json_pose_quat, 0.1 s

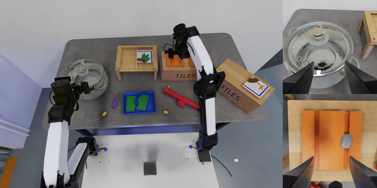R 490 -199 174, 28 -1 -96, -3 -100 0, 50. L 276 323 261, 84 7 -53, 9 -100 0, 44. Camera -117 22 862, 47 0 -88, -3 -100 -2
{"right": {"position": [0.490, -0.199, 0.174], "rotation": [0.001, 0.990, -0.015, 0.140], "gripper": 0.050}, "left": {"position": [0.276, 0.323, 0.261], "rotation": [0.021, -0.874, -0.038, -0.484], "gripper": 0.044}}

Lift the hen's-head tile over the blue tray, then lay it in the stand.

{"right": {"position": [0.489, -0.200, 0.168], "rotation": [0.002, 0.990, -0.015, 0.139], "gripper": 0.051}}
